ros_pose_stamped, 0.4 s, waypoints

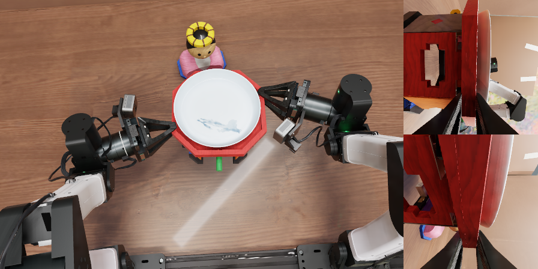R 354 -89 166, 39 92 -6, 6 5 100, 16. L 285 115 167, 30 -95 -5, 4 -4 100, 16. Camera 30 52 850, 33 0 -94, -6 -100 -2
right_pose: {position: {x: 0.3540, y: -0.0886, z: 0.1657}, orientation: {x: 0.159, y: 0.712, z: 0.672, w: 0.127}}
right_gripper: {position: 0.0158}
left_pose: {position: {x: 0.2850, y: 0.1154, z: 0.1672}, orientation: {x: 0.716, y: 0.121, z: 0.096, w: 0.681}}
left_gripper: {position: 0.0157}

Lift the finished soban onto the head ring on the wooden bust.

right_pose: {position: {x: 0.4134, y: -0.0798, z: 0.2667}, orientation: {x: 0.128, y: 0.710, z: 0.680, w: 0.127}}
right_gripper: {position: 0.0000}
left_pose: {position: {x: 0.3361, y: 0.1205, z: 0.2649}, orientation: {x: 0.711, y: 0.122, z: 0.125, w: 0.681}}
left_gripper: {position: 0.0000}
